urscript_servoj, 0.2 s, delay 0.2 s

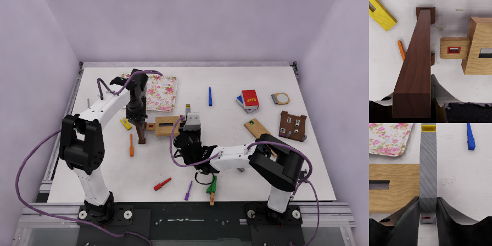R joints 62 103 50 25 56 24, 316 1 100, 97 4 -25, 4 -100 0, 18. L joints -18 104 84 -58 -5 -19, 340 202 101, 23 1 -97, 3 -100 0, 14. Camera -189 24 952, 53 -1 -85, 0 -100 0
servoj([1.0794, 1.8040, 0.8715, 0.4420, 0.9758, 0.4270]) # right
rq_move(202) # right
servoj([-0.3059, 1.8177, 1.4723, -1.0079, -0.0792, -0.3275]) # left
rq_move(214) # left

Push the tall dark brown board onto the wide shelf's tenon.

rq_move(238) # right
servoj([-0.3186, 1.8094, 1.4623, -0.9784, -0.0874, -0.3299]) # left
rq_move(255) # left
